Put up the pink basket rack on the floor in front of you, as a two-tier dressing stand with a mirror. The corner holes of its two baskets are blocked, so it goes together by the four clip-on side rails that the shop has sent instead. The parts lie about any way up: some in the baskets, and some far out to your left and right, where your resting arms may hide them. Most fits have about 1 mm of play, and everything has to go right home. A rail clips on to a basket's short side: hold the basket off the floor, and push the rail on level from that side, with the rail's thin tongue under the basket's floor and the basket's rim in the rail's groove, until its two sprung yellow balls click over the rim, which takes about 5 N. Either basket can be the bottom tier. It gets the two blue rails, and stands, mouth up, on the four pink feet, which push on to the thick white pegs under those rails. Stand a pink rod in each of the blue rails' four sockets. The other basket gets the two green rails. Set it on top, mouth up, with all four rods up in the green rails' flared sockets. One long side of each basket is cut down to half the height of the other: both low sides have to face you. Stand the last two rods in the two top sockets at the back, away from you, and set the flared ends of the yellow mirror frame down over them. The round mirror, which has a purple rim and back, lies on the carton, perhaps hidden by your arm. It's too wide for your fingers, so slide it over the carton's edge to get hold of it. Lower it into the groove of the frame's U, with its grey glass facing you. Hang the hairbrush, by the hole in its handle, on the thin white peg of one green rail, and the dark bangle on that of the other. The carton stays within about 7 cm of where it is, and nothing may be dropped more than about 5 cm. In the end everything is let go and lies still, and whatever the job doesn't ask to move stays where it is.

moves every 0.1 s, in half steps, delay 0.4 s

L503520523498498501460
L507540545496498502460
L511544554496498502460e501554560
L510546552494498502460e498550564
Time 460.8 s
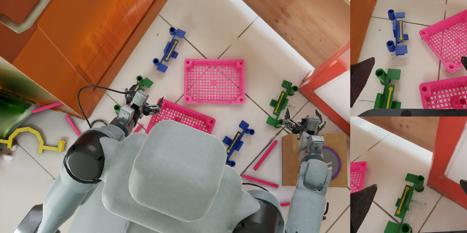C581 R615890317508557582599501490101e578824174 L480893338542561568585500448102e405816216

L511548554495498504471
L510544552497498503483
L510546552496498502495
L510550552494498502500e509540565
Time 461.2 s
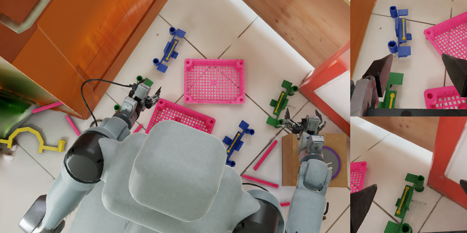C581 R615890317508557582599501490101e578824174 L481901348540564566586499449050e406824224

L510548552e507536566
L508546553497498503500
L510548550494498502500
L511544547494498502500
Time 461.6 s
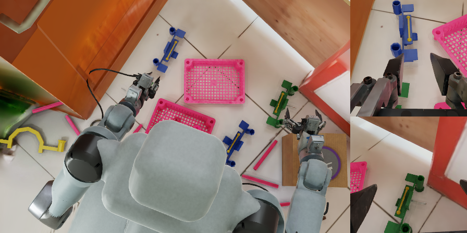C581 R615890317508557582599501490101e578824174 L483911358537566565587499451033e410833235

L506528532e505514543
L507524523e498510538
L503524524498500501500
L503522524496498502500
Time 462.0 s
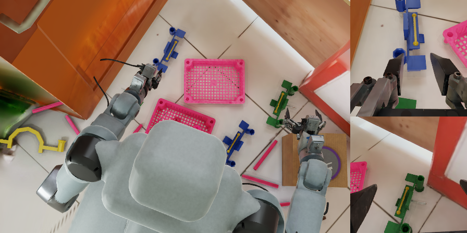C581 R615890317508557582599501490101e578824174 L484919369535569564588500452033e412839246

L504518520
L506514515
L505514511e495502524
L506512510e493502525
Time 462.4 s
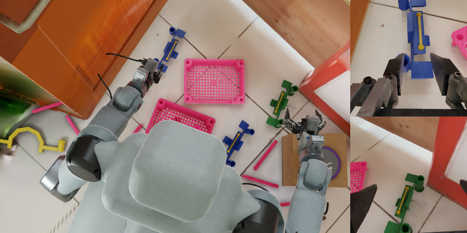C581 R615890317508557582599501490101e578824174 L485924373534570563588500453033e414841252

L503510512499500503500
L503510512
L503508512
L502506504
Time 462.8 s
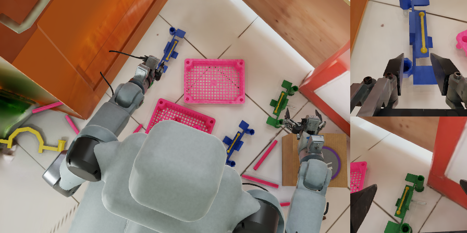C581 R615890317508557582599501490101e578824174 L486927376534570562588499453033e415842256

hold
L504500500
L504500500
L504500498
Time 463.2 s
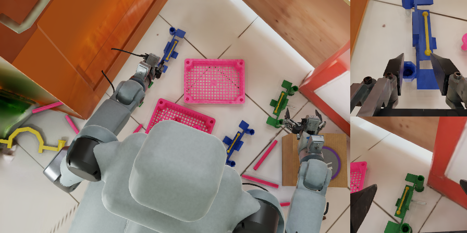C581 R615890317508557582599501490101e578824174 L486928378533571562589500453033e415843259

L504500498
L504500498
L504500498
L504500498
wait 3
L513506527
L524512549
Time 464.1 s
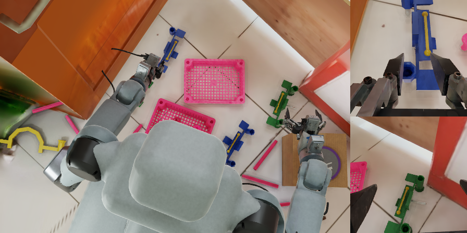C581 R615890317508557582599501490101e578824174 L486928378533571562588500453033e416843260

L524510555
L514510535
L510516524500498500500
L510518520
L509518518e502500532
L505514517e496498532
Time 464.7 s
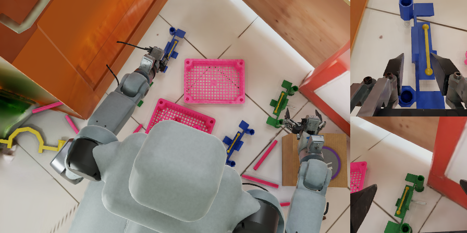C581 R615890317508557582599501490101e578824174 L491930387533571562588499453033e420845266

L500512517
L501510513
L503508512
L506510510
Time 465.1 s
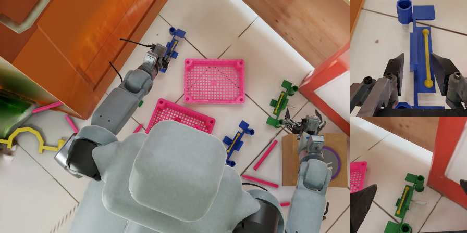C581 R615890317508557582599501490101e578824174 L493933390533571562589499454033e423846271

L505510511
L503506507
L500502504500500500468
L501500502500500500468e492496507
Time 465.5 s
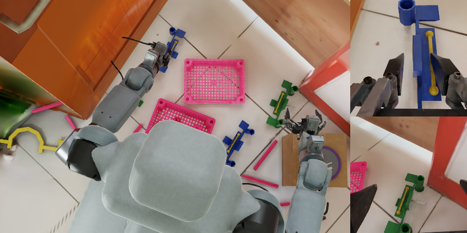C581 R615890317508557582599501490101e578824174 L494935392533571562589499454033e423846274

L498500501500500500479e492496507
L496500502500500500492
L496500502500500500492
L496500502500500500492
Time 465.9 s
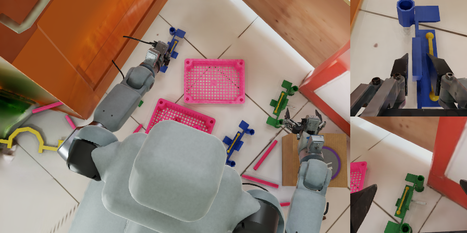C581 R615890317508557582599501490101e578824174 L494936393533571562589499454010e424846275

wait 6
Le523508482
Le547516466
Le559518459
Le560514463
hold
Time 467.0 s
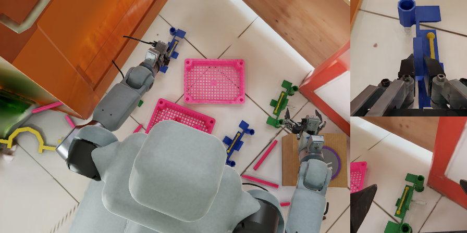C581 R615890317508557582599501490101e578824174 L494936393533571562588500453010e426847274

hold
hold
hold
hold
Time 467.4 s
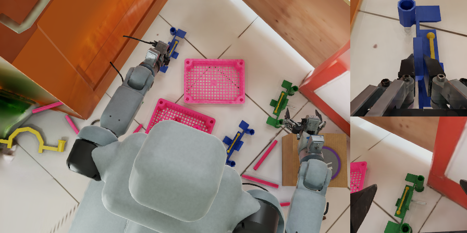C581 R615890317508557582599501490101e578824174 L494936393534571562589499454010e434849268

L508464493
L515430483502504499492
L519410462508514493491e431482468
L515414436508524488491e401470463
L508430408510530487491
